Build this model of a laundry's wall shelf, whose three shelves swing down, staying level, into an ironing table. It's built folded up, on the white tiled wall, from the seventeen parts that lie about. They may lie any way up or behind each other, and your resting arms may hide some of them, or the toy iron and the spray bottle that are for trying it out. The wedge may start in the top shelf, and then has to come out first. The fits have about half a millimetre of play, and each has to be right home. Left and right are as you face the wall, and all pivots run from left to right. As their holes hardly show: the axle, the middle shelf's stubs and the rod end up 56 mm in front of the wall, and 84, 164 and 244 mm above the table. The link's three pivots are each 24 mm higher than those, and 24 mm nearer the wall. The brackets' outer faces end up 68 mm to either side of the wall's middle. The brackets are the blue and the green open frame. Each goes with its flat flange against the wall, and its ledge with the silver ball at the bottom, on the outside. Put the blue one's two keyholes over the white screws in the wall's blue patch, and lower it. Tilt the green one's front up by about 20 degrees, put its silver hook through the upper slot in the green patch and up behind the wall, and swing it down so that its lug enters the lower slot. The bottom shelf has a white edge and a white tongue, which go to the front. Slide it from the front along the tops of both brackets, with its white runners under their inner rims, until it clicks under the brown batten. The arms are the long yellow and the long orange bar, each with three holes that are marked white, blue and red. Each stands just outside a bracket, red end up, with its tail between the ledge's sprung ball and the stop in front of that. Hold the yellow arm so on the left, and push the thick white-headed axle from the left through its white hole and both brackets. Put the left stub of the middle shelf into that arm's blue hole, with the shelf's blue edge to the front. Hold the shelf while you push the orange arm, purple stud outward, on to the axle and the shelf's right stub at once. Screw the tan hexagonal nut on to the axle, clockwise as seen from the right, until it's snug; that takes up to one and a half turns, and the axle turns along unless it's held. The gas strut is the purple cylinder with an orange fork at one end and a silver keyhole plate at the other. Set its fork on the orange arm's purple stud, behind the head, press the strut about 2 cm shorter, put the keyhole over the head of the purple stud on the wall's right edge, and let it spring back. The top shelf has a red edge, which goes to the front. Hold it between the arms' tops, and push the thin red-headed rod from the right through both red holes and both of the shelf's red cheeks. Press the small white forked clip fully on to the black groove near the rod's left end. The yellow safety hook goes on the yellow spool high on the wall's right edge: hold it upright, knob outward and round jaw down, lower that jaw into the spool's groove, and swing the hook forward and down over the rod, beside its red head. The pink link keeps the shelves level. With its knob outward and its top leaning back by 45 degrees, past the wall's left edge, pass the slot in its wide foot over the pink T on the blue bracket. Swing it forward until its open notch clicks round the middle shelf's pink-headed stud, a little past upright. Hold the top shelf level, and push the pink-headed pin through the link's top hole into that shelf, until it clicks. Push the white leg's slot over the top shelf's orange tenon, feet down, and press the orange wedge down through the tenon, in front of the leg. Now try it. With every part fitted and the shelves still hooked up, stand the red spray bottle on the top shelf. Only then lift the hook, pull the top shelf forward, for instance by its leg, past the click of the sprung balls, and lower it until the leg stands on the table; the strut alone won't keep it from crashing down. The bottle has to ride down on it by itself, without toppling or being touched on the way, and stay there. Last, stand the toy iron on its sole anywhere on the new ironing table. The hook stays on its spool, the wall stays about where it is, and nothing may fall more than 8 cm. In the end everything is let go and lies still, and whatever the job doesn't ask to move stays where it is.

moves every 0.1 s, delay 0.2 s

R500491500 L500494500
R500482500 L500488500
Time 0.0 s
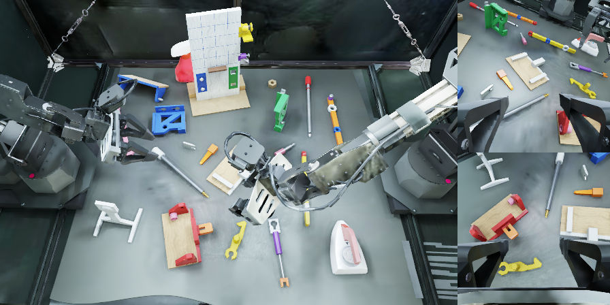C557 R504670332440577523452489413061 L459665361584554506477526594061

R499467500 L501474499
R497453498 L503462499
R508441503499496502500 L502456497499502500500
R520436507500491502500 L500453496500504503500
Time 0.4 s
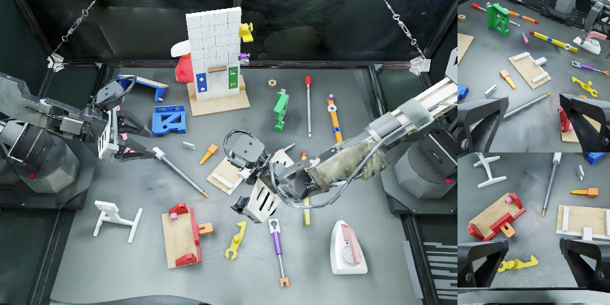C557 R505667333443578524452492413061 L458662362583556507476524594061

R535440515500489502500 L494449495503508509500
R546449520500488501500 L487447496506511514500
R555461524501489499500 L480447495508513516500
R558467525501489499500 L476448494508514517500
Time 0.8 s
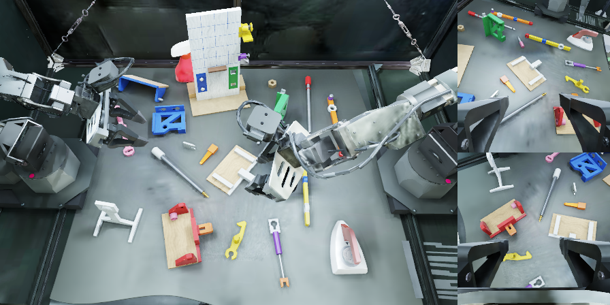C557 R513648336440578519463493408061 L456648361577563503483516597061

R560473525501489499500 L479455495507512514500
R560476525501489499500 L482462496505509510500
R560479524501489498500 L487469498504506506500
R558480523501490498500 L491472498503505504500
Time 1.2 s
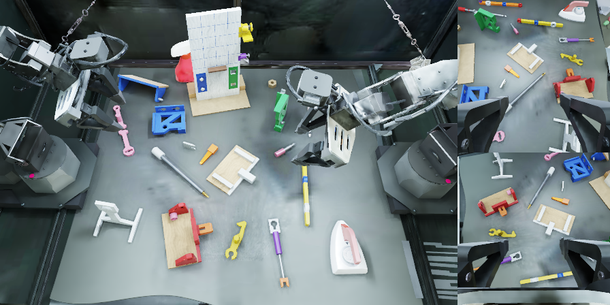C557 R534637344440579512477497403061 L448633360563578499496504600061

R551483520501492498500 L496481497502504501500
R544486517501493498500 L500488497
R535489512500494498500 L502492498
R528490510500495498500 L502493499
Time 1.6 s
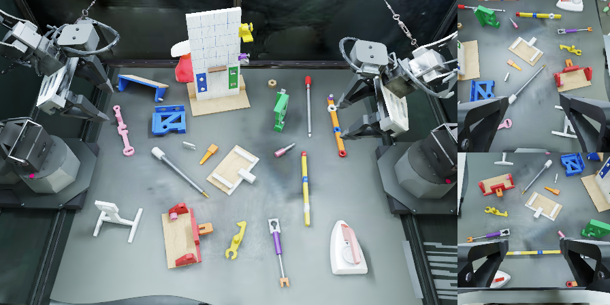C557 R554630352440580506490500401061 L444626360558582499500501600061

R520492507499497499500 L503493499
R515492505499498499500 L503493499
R507493501 L502495499
R501495499 L501497499
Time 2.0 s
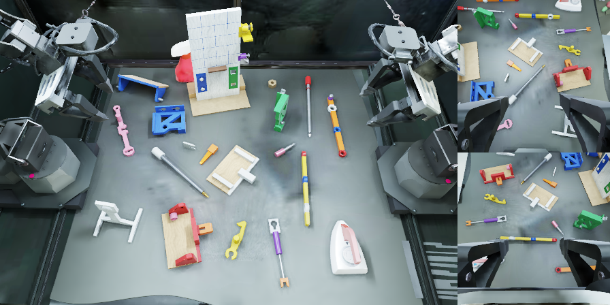C557 R565627356441581504495501400061 L444626360558581499501500600061

R498496498 L501498499
R496495498
R496496498
R496497499
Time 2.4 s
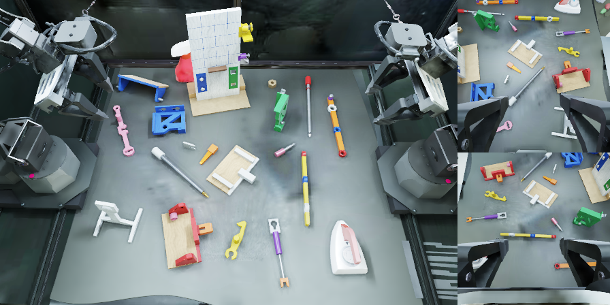C557 R567626357442581503496501400061 L444625359559581499502500600061

R497497499
R497499499
R498499499
hold
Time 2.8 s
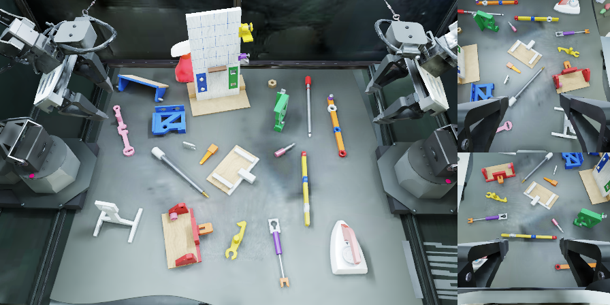C557 R566625356442581503496500400061 L445625359559581499502500600061

hold
hold
hold
L501506507500499502468
L503512514499499504468
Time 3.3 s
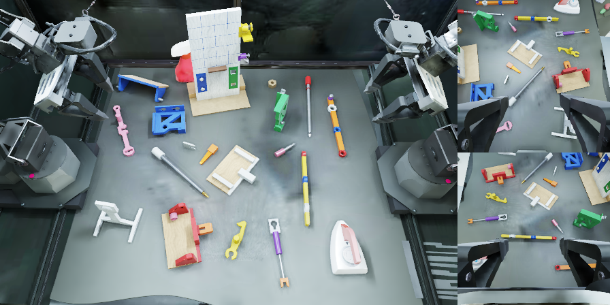C557 R566625356441581503496501400061 L445625359559581499502500600061

L505522526499497507481
L507529534499496510500
L508538543498495513500
L509544549497495516500
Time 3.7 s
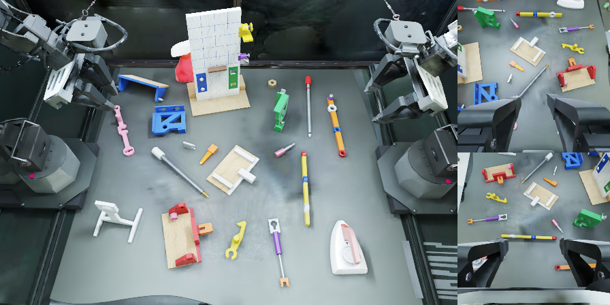C557 R566625356441581503496501400061 L447628365555583499503499600030

L510548554496495518500
L510549555497495518500
L510547555498495518500
L510544555499495517500
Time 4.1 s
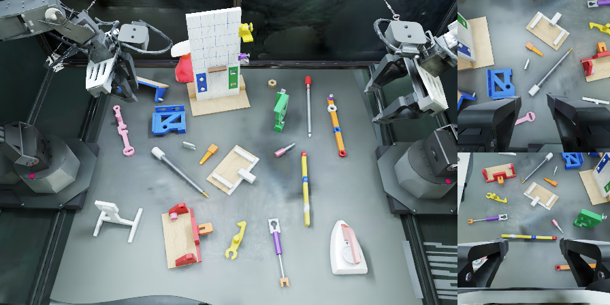C557 R566625356441581503496500400061 L451644382537593500500500600030

L510545553499496517500
L509546551499496517500
L506544542499496516500
L504541535500497514500
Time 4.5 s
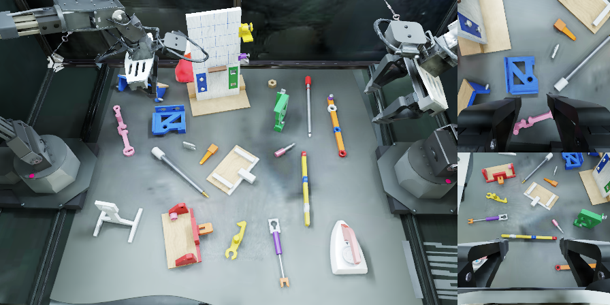C557 R566625356441581503496500400061 L456662401515599499495502600030

L502534523500497510500
L499528515501497507500
L498521508501497503500
L498516505
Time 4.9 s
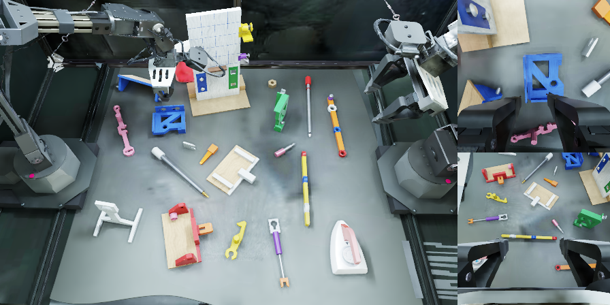C557 R566625356441581503496500400061 L458678411497600498494502600030

L497507502
L495501500
L494498500
L494498499
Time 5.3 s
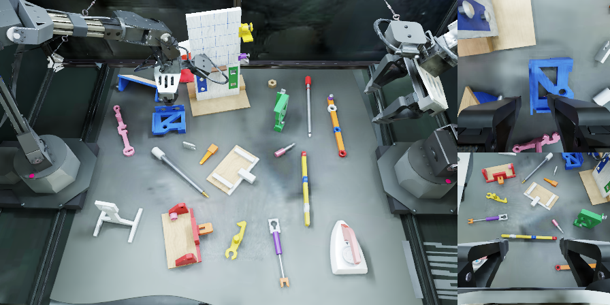C557 R566625356441581503496500400061 L459684413495600499493500600030

L494497499
L496496500
L497495500
L498496500
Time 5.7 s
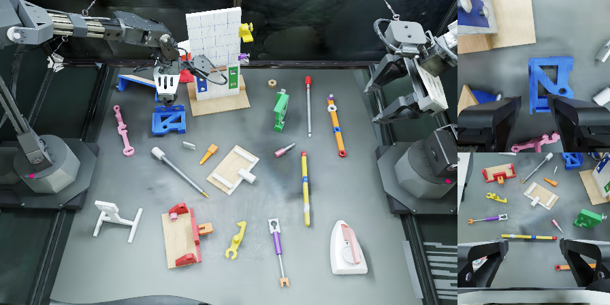C557 R566625356441581503496500400061 L458685413495600499492501600030

L500498500
hold
hold
hold
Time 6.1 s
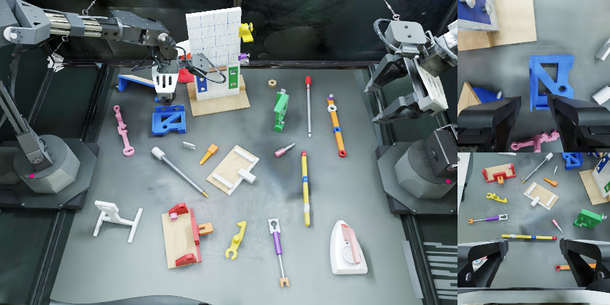C557 R566625356441581503496500400061 L457684413495600499491500600030

L500508501
L498515502
L498516502
L498517501
L498517500
L499517499
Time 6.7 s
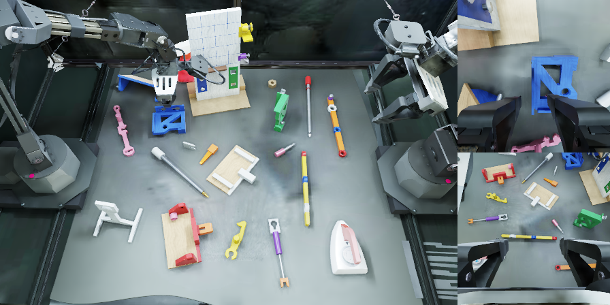C557 R566625356441581503496500400061 L457686414497600500490500600030

L499515499
L499514499
L498513500
L498514500
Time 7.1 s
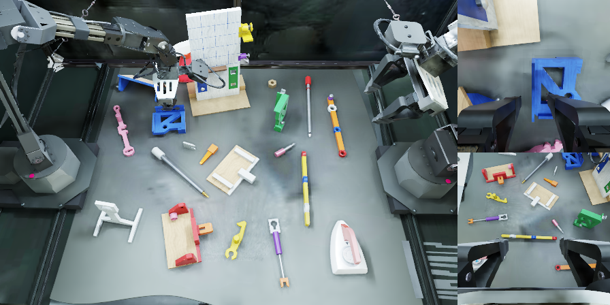C557 R566625356441581503496500400061 L457690414497600500490500600030

L498512499
L499509499
L499507499
L499506499
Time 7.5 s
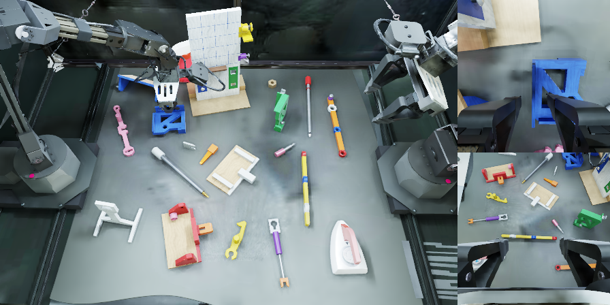C557 R566625356441581503496500400061 L457693414497600500490500600030

L499505499
L499506499
L499504499
L500502499
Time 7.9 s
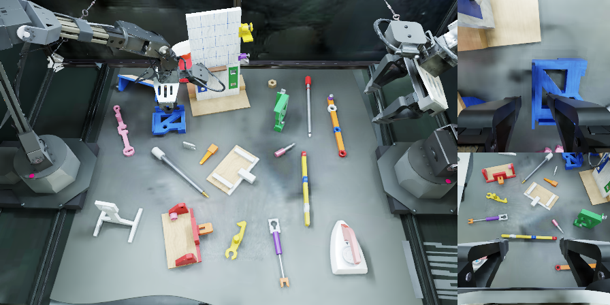C557 R566625356441581503496500400061 L457693414496600500490500600030

hold
hold
L500500500500500501470
L499500500500499501470
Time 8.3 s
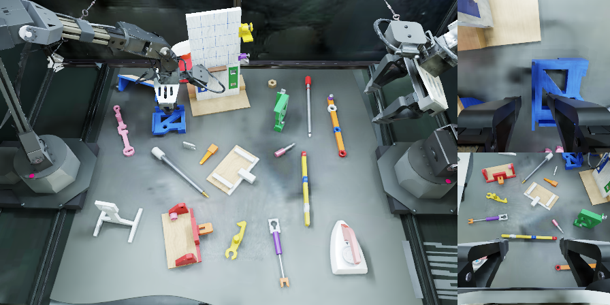C557 R566625356441581503496500400061 L457694414496600499490500600030

L500499500500500500484
L501500500
hold
hold
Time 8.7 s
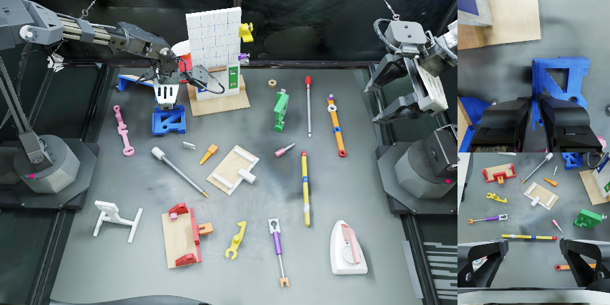C557 R566625356441581503496500400061 L456694414495600499491500600003

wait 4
R492505500502500501467 L501490500
R485509499505499502467 L501482501
R476516495509498504480 L503469500500498500498
R470522493512498504500 L505458501499496500498
R461528490517497506500 L511446493495490502498
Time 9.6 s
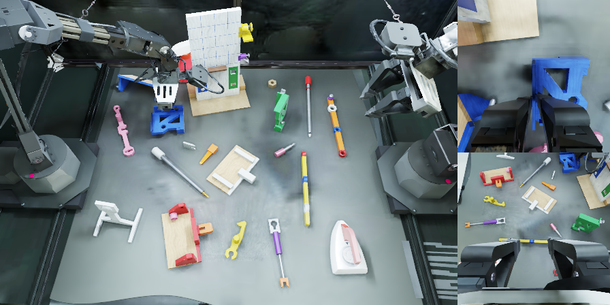C557 R564625356440580505496503400032 L455693413493600498490501600003

R454532490522497508500 L516439485490484505498
R450533488525496510500 L523442474486479508498
R449533489526496510500 L529450465483477509498
R450531491527496511500 L534467458482476510498
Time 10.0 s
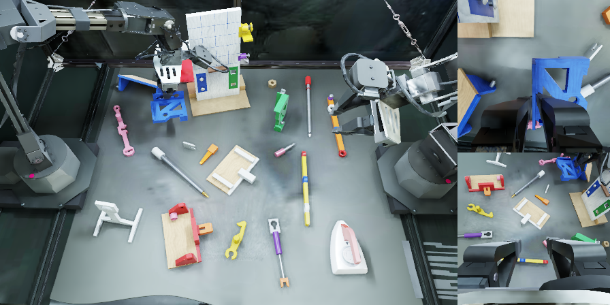C557 R548635353434572520496523403029 L459675410489599488474509596003

R451530493528496510500 L537477456482476510498
R451528495528496510500 L539490453482477510498
R450527497527496510500 L540498451482477510498
R455523501524496509500 L537503455484481508498
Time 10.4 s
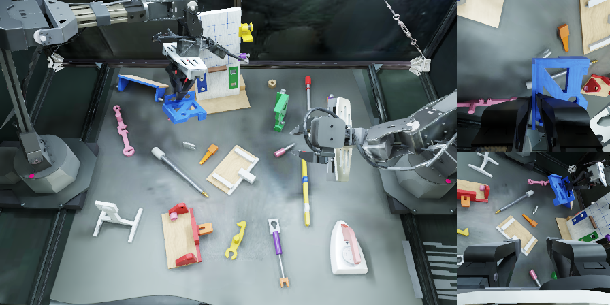C557 R529646350426555538494551414029 L470665396483591463443522579003

R459517504520496509500 L533505460486484506497
R466508510515498508500 L527503468490488504498
R471503515512500507500 L523500473492490503498
R478499515507500505500 L519498478495493501498
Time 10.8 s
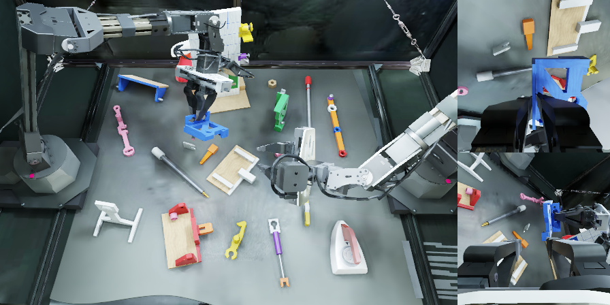C557 R514657349419538546494571430029 L481667381484581443423526558003

R482497514503501504500 L517495481496495501498
R489494510501501503500 L511495488497497500498
R495493507500501503500 L506495494
R499491505500501503500 L503495498
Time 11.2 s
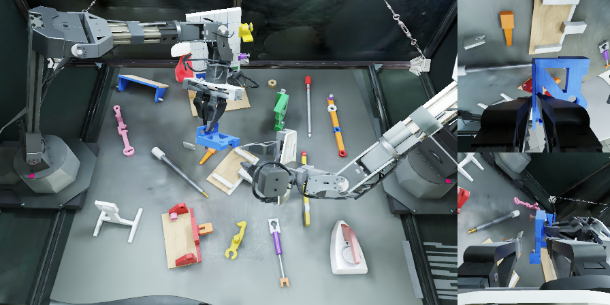C557 R506660352418532548493577436029 L487668374487576437417526549003

R500492505500501503500 L502495499
R501491505500501503500 L502495499
R501492506500502503500 L502495500
R501492505 L502495499
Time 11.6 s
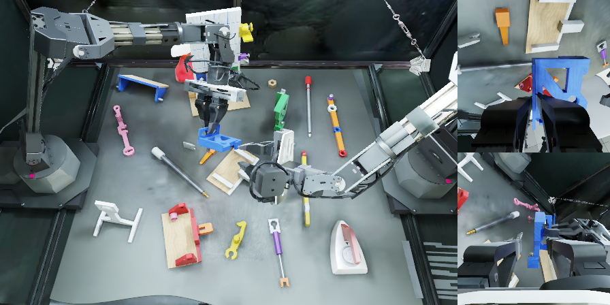C557 R505660352418531548493577437029 L488668373487576436417527548003

R501493503 L501496499
R501495502 L500497499
R501497501 L500498500
R501498500
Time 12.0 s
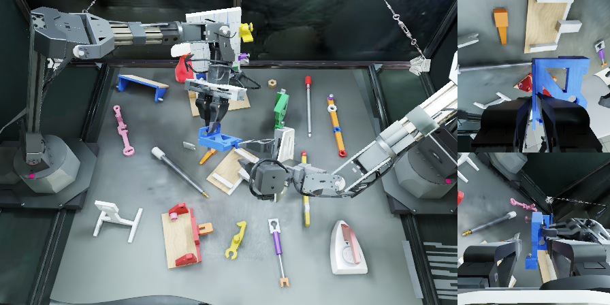C557 R505658353418530549491577437029 L488668373488576436417527548003

L500498500
hold
hold
hold
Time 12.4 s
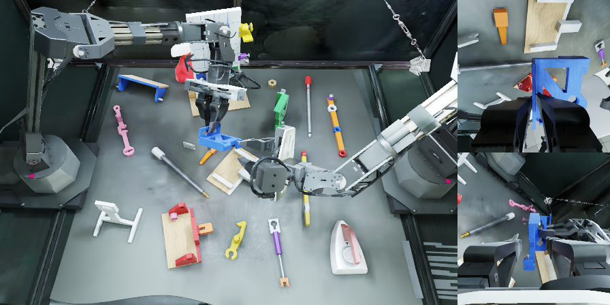C557 R505658354418529549490577437029 L488668373488576436417527548003

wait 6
R493505505
R487508508
R485510509501500501500
R485508508
R485507505
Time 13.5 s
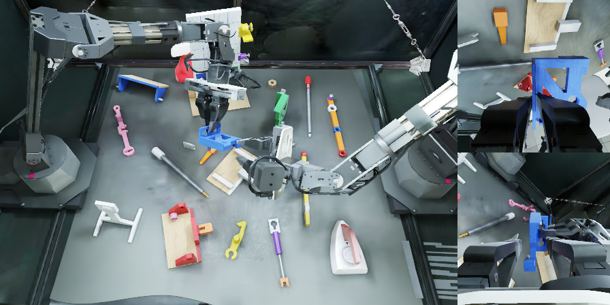C557 R504659355418529549490577437029 L488667373488576436417528548003

R486506505
R487505505
R489505505
R489505504
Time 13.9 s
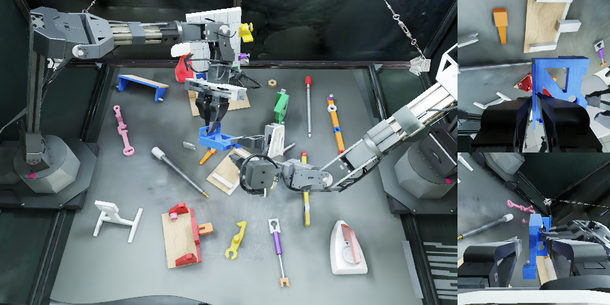C557 R500660357417528549489577438029 L488667373488576436417528548003

R489505504
R490505504
R493504503
R495503501
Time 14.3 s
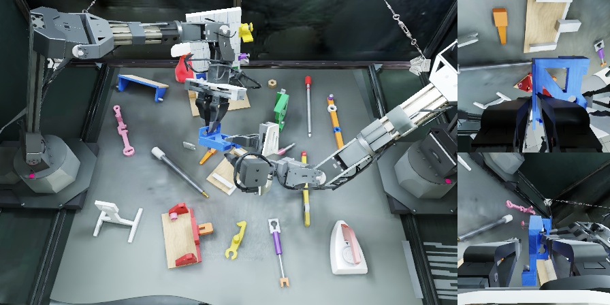C557 R498661359417528549489577438029 L488667373488576436417528548003

R496503500
R496503500
R497502500
R498501501
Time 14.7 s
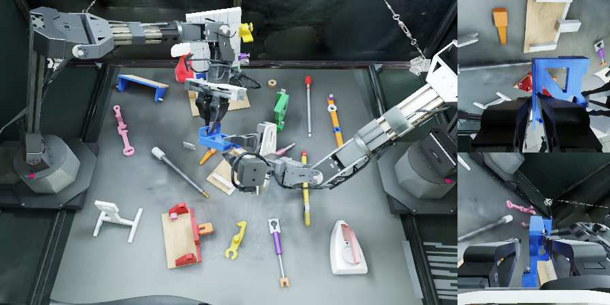C557 R497662359417528549489577438029 L488667373488576436417528548003

hold
hold
hold
R500501500500500499471
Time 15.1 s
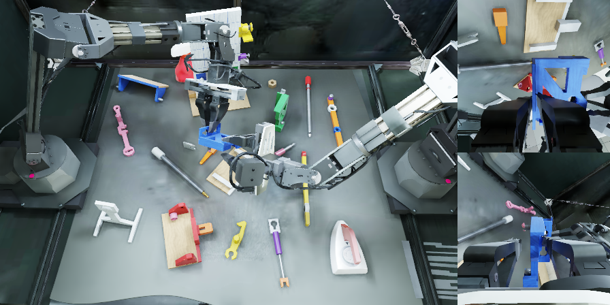C557 R496662359417528549489577437029 L488667373488576436417528548003

R500500500500500500471
R501499501500500500485
R501499500500500500491
R501500500500500500491
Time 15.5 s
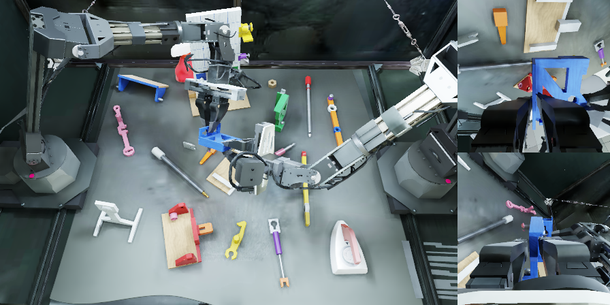C557 R496662359417528549489577437010 L488667373488576436417528548003

R501500500500500500491
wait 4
L500500500500500500517
L500500499500500500517
L500500500500500500512
hold
hold
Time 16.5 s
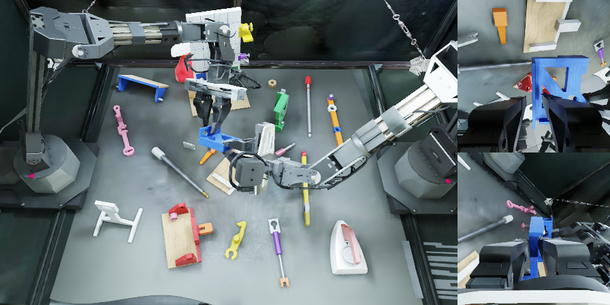C557 R496662359417528549489577437010 L488667373488576436417528548018

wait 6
L501493506
L502485512
L504474522501501498500
L505468529502501498500
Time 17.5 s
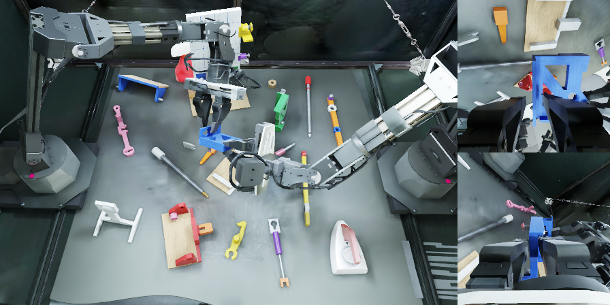C557 R496662360417528549489577437010 L488666373487576436417527549018

R496502507499503503491 L498465526509506491500
R493504516498506506491 L491467519515511484500
R489509525496512511491 L482467506520516477500
R485511531495516515491 L475469495521517475500
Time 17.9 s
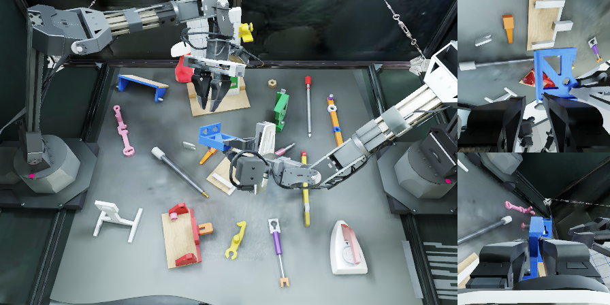C557 R496662360417527550486576436010 L488655382490580441421530554018

R484511533494520518491 L469475484522518476500
R484511533493522520491 L466478479522518476500
R485511531492523522491 L464482476522518476500
R486511530492524523491 L462483475522518476500
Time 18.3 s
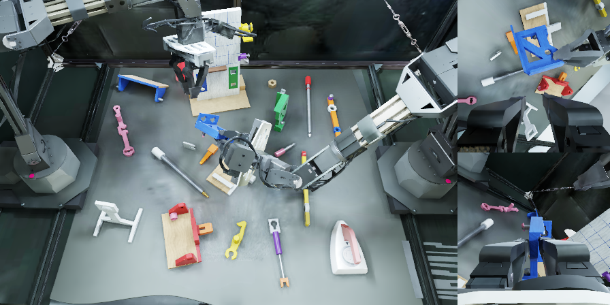C557 R492664371425515564459565436010 L478643380508593463445535576018

R487511530492524522491 L460484473522518477500
R488511530492524522491 L460484471522518477500
R489511532492524522491 L462485473520517479500
R489512534492524522491 L464486474519516481500
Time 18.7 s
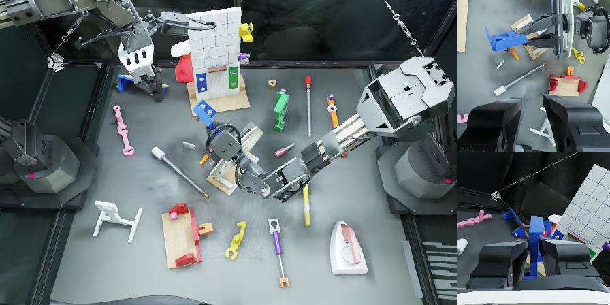C557 R488667381443503582426542447010 L463634371532593485474525593018

R490511535492523521491 L471490479516513486500
R491511536492522520491 L478493483512511490500
R492511533494517515491 L486496489509508493500
R493510531496512511491 L490497492507505496500
